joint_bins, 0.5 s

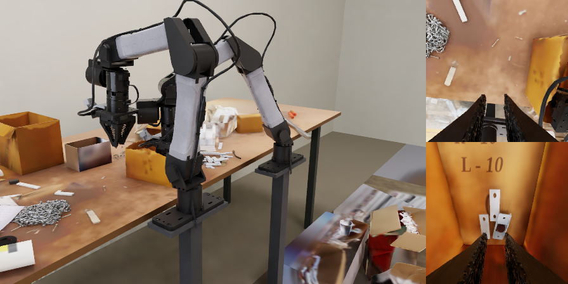R joints 54 116 84 -57 0 44, 219 75 41, 0 0 -100, 17 -99 0, 26. L joints 4 81 69 -74 -1 -6, 250 248 157, 8 2 -100, 16 -99 -1, 26. Camera -580 854 454, 60 -74 -29, -78 -63 0

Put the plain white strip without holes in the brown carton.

128 117 156 88 132 139 69 128 128 128 128 128 128 70
